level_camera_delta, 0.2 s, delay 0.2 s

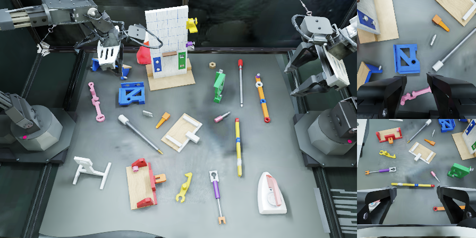R 265 494 420, -59 81 2, 3 0 100, 61. L -190 628 586, 18 98 -1, 4 -2 -100, 30. Camera 810, -1 84 54, 100 1 0

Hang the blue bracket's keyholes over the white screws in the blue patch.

R500500500500500500500 L512572555499496523499
